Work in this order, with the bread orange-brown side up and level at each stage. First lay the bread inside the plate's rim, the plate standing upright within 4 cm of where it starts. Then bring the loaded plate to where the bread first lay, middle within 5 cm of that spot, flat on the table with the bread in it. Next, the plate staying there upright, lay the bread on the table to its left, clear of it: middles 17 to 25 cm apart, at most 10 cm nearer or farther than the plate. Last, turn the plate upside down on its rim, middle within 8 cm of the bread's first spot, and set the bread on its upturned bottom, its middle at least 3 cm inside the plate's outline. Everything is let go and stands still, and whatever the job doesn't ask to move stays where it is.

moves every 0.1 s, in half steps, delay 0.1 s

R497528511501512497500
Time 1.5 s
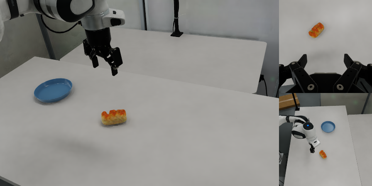C535 R459615447498600507578506437088e384559350

R494556522502522495500
R492576532502530492500
R492590536500534488500
R491594534502536487500
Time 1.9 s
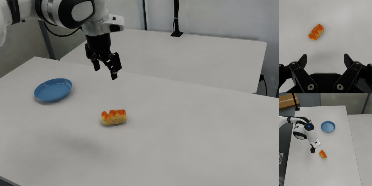C535 R458623451501600507570505428088e384559351

R492590532502536487500
R492590532502538487500
R492590532504538486500
R492586532504536486500
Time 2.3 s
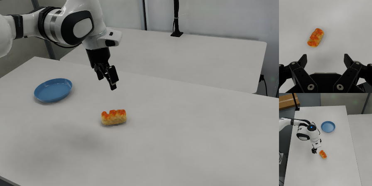C535 R457637456507600507555502417088e384559353

R492588532504536486500
R493588533504538486500
R493586533505538488500
R493588533505538488500
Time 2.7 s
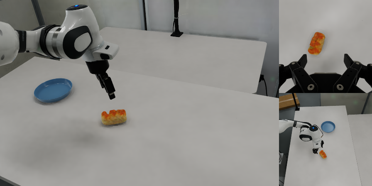C535 R455652461514599505536500407088e386561358

R493586533505536488500
R495580532503534489500
R496558525504524491500
R499550523502522492500
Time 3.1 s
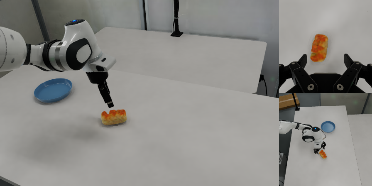C535 R454663465518598503522499403088e387563363

R500542521504520491500
R501536518504518491500
R501534518503516494500
R500528513503512494500
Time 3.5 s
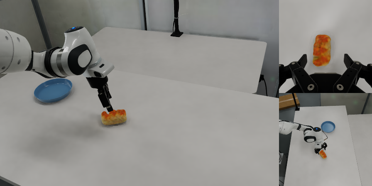C535 R453668468521598501513498401088e388564366

R502524512504510495500
R503520514503510494500
R504518511503508494500
R502518512503508494500
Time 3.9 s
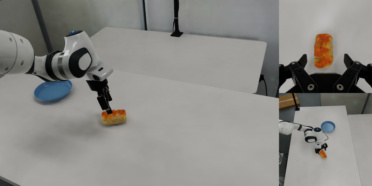C535 R453672469522597500508499400088e388566369

R504516511504508495500
R506512511503506496500
R507506508
R508502507
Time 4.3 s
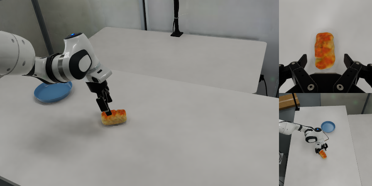C535 R452674469523597500506499400088e388566370

R509498509
R509498509
R509498509
R508498507
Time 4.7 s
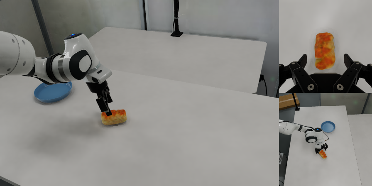C535 R453674470523597500505499400088e388566370

R505500504
R502500504
hold
hold
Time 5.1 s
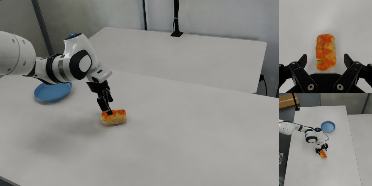C535 R453674470524597501505500400088e389567371

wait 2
R502528499
R502556499500498500500
R504570498
R502574495
R498562492
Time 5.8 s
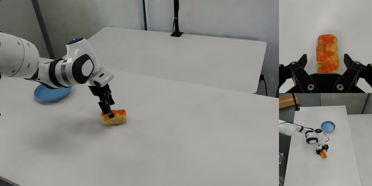C535 R454682471525597501506500400088e390569373

R498548492
R495526491501498502460
R495512491501498502460
R494502489500498500460
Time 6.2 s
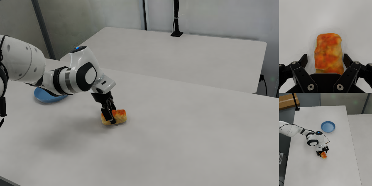C535 R454688472524597501506500400061e391571376

R494498489500498500460
R493496488500498500460
R494496485501500502460
R494496485501500502460
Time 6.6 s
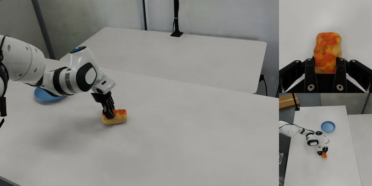C535 R454688472525597501506500400043e391571376

R494494485501500502460
R492480486501500502460
R492464486
R493438488
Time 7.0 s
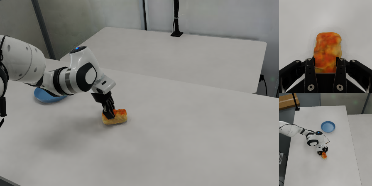C535 R455687472525597502506500400043e391570375

R492418486
R490432482
R489452481
R489476483496498505490
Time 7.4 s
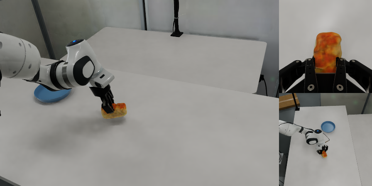C535 R455677472526596504506502400043e390568372

R488492486494498506490
R488496486494498506490
R488496486494498506490
R488494491496498505490
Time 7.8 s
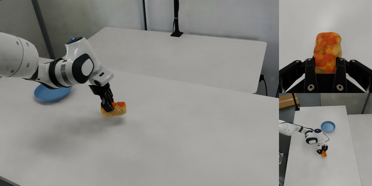C535 R455677471525597502506500400043e389567371

R491492496
R493494499
R496496500
hold
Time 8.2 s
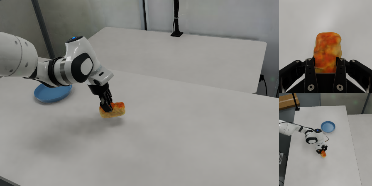C535 R454676470524597501507500400042e389567371

hold
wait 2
R480492518500484500490
R456482536500470500490
R460482535502472499490
